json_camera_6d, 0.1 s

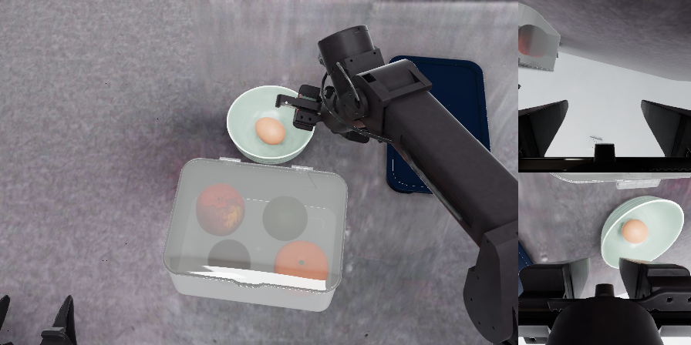R 91 -77 922, -21 4 98, -96 -21 -20, 37. L -274 163 768, 17 -66 73, -96 5 26, 88. Camera 858, -1 -50 -87
{"right": {"position": [0.091, -0.077, 0.922], "rotation": [-0.195, 0.978, -0.078, -0.959, -0.206, -0.196], "gripper": 0.037}, "left": {"position": [-0.274, 0.163, 0.768], "rotation": [0.213, 0.747, 0.630, -0.963, 0.051, 0.265], "gripper": 0.088}}

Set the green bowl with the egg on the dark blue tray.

{"right": {"position": [0.091, -0.070, 0.926], "rotation": [-0.192, 0.976, -0.102, -0.961, -0.208, -0.183], "gripper": 0.036}, "left": {"position": [-0.274, 0.163, 0.768], "rotation": [0.213, 0.747, 0.630, -0.963, 0.051, 0.265], "gripper": 0.088}}
